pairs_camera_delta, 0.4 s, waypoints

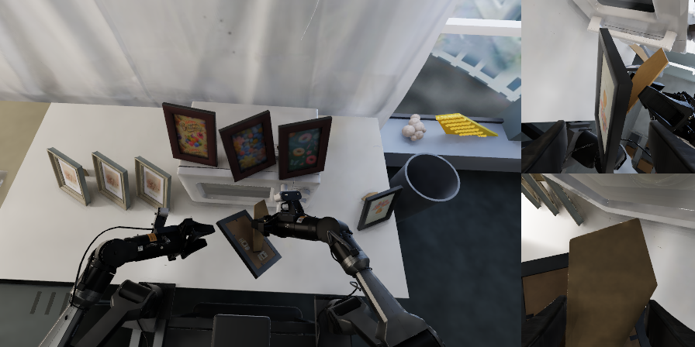R 8 141 778, -72 5 69, 69 7 72, 58. L -148 166 723, 78 -1 62, 45 -68 -58, 59. Camera 992, 2 -43 -90

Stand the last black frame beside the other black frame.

R: position x=+0 y=+0 z=+2 rotation rx=+0.2 ry=+0.3 rz=-0.1 grip=-40 | L: position x=+0 y=+0 z=-1 rotation rx=+0.2 ry=-0.2 rz=+0.4 grip=-1
